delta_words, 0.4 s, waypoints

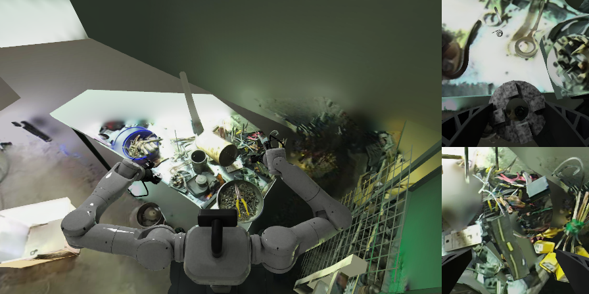R 200 1050 641, -5 81 59, 99 -3 12, 89. L -382 1201 614, 26 90 35, 81 -1 -59, 61. Camera 1273, -1 83 56, 100 2 0

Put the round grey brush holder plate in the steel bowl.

R close 1 L right 84 up 59 near 10 tipaway 2 ccw 1 close 26
